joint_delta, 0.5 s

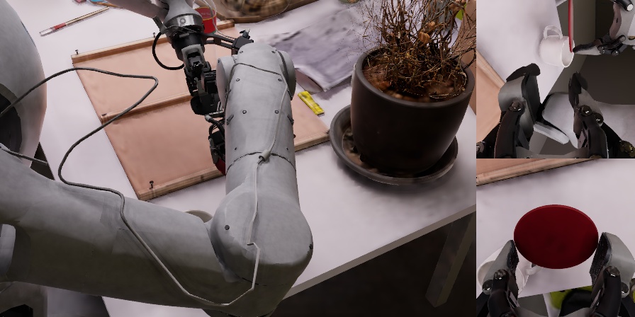R joints -12 -65 8 -90 -19 -13 67, 426 24 153, 9 40 -91, 98 -21 0, 85. L joints 13 -39 2 -74 -50 -21 -63, 424 147 181, -9 -86 -49, -21 -47 86, 29. Camera 79 -659 842, 33 66 -67, 89 -45 0

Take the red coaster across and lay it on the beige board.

R506503491496508504493493 L518420488610424497426501
